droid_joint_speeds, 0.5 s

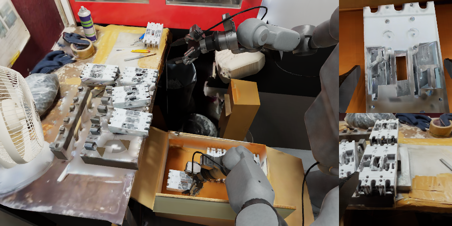R joints -60 49 22 130 63 -40 41, 552 -239 404, 93 4 -37, 2 -100 -4, 100. L joints -7 -61 97 -100 -118 -20 -56, 445 96 31, 53 0 -85, 0 -100 0, 90. Camera 457 451 990, 8 -58 -81, -99 -13 0

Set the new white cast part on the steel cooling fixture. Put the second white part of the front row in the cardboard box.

[0.65, -0.12, -0.33, -0.23, 1.02, 0.01, 1.10, 0.00, -0.21, 0.09, -0.06, -0.25, -0.09, 0.09, -0.13, 0.10]
